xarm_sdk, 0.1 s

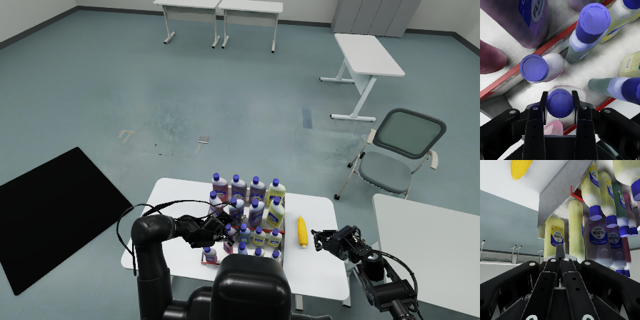R 364 -301 309, 63 47 -62, -60 80 0, 0. L 358 83 183, 27 -20 -94, -60 -80 0, 31. Camera -42 8 1223, 65 4 -76, 9 -100 3
right.set_servo_cartesian([364.3, -300.7, 309.2, 180.0, 52.0, -143.4])
right.set_gripper_position(0)
left.set_servo_cartesian([357.6, 82.8, 183.3, -179.8, -19.8, -36.8])
left.set_gripper_position(300)

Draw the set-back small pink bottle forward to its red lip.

right.set_servo_cartesian([364.4, -300.4, 309.2, 180.0, 52.1, -143.3])
left.set_servo_cartesian([351.8, 82.0, 189.1, -179.7, -20.4, -36.7])
left.set_gripper_position(107)
